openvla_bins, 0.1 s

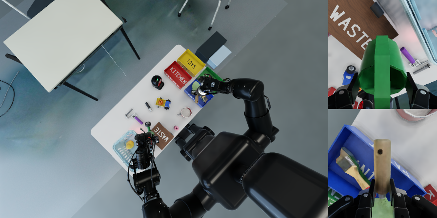R 281 -121 948, 5 7 100, -99 -9 6, 25. L -102 191 782, -2 -14 99, -99 13 0, 68. Camera 1047, 0 -10 -100

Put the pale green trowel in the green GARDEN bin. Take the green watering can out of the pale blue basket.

130 125 128 128 128 138 0 138 120 133 128 130 135 81
